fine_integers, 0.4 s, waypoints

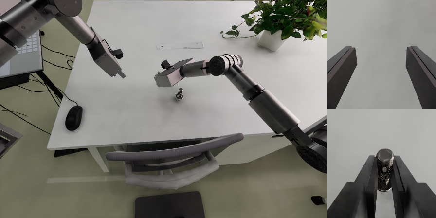R 686 48 70, 55 52 -66, 64 -76 -7, 9. L 659 205 127, 16 -34 -93, -91 -42 0, 37. Camera 207 97 560, 52 -9 -85, -10 -99 5
68630,4805,7047,-24421,-8458,-10731,913,65861,20487,12718,24384,-15631,4751,3700

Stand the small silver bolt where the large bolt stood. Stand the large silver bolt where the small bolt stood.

64545,14981,5681,-24627,-8901,-11364,229,65854,20494,12695,24385,-15627,4748,3732
